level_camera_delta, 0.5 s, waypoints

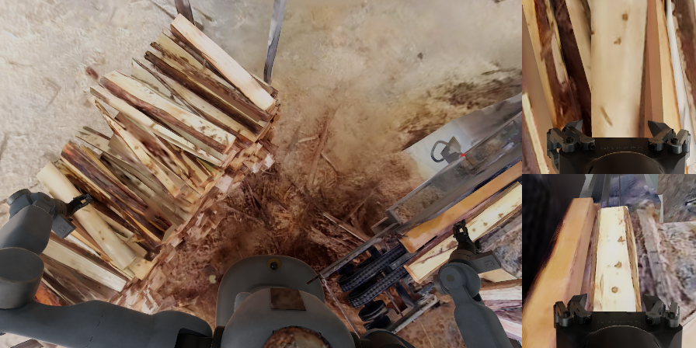R 712 1076 56, 59 64 50, 55 14 -83, 78. L -640 1119 128, -12 99 12, -71 0 -71, 92. Camera 1937, 0 97 23, 100 0 0

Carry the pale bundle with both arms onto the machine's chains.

R500500500500500500513 L501499501500499500460
